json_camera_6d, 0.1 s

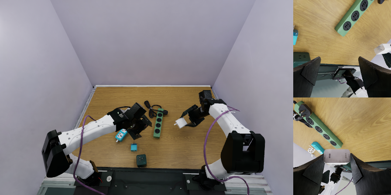R 240 146 785, -28 40 87, 52 83 -20, 53. L -11 191 731, 31 29 91, 71 -70 -2, 82. Camera 828, -3 -67 -74
{"right": {"position": [0.240, 0.146, 0.785], "rotation": [0.803, -0.400, 0.442, 0.524, 0.827, -0.204], "gripper": 0.053}, "left": {"position": [-0.011, 0.191, 0.731], "rotation": [-0.628, -0.655, 0.420, 0.715, -0.699, -0.021], "gripper": 0.082}}

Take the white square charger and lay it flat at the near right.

{"right": {"position": [0.263, 0.191, 0.769], "rotation": [0.681, -0.394, 0.617, 0.666, 0.683, -0.300], "gripper": 0.040}, "left": {"position": [-0.021, 0.236, 0.712], "rotation": [-0.430, -0.736, 0.524, 0.873, -0.487, 0.033], "gripper": 0.083}}
